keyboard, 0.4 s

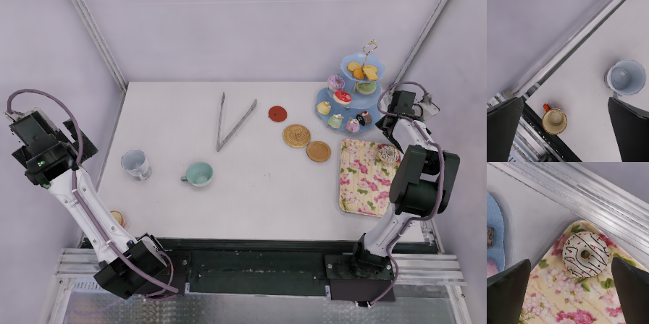R 503 836 578, 59 70 39, 51 5 -86, 81. L -474 639 388, -55 63 55, 70 1 71, 86. Camera 941, -2 86 50, 100 2 0

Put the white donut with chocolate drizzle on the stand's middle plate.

R> d4 f41 s4 k1 e1 l1 x1
